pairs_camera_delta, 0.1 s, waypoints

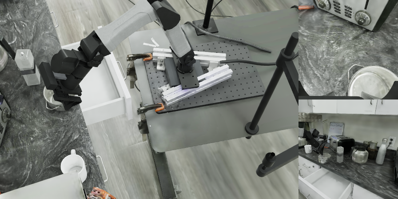R -286 7 1269, -61 62 49, -42 -78 47, 52. Camera 1334, 0 -54 -84

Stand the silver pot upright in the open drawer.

position x=-4 y=+8 z=+11 rotation rx=+0.3 ry=+0.0 rz=-0.3
